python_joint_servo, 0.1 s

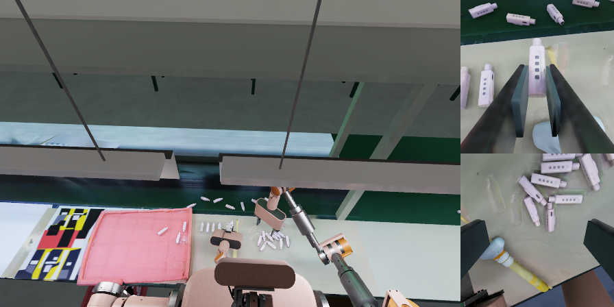R joints 151 -94 -122 -69 37 124 81, 451 -109 128, -8 5 -100, -63 -77 1, 78. L joints -84 -103 150 -103 48 75 -46, 471 62 63, 76 -11 -64, -14 -99 1, 13. Camera -122 42 1242, 69 3 -72, 5 -100 1
right.servo_j([2.632, -1.643, -2.132, -1.202, 0.650, 2.158, 1.412])
right.gripper.move(0.078)
left.servo_j([-1.468, -1.791, 2.613, -1.801, 0.833, 1.306, -0.799])
left.gripper.move(0.013)

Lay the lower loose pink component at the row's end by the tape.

right.servo_j([2.627, -1.627, -2.123, -1.230, 0.657, 2.177, 1.414])
left.servo_j([-1.469, -1.797, 2.600, -1.720, 0.915, 1.333, -0.954])
left.gripper.move(0.000)
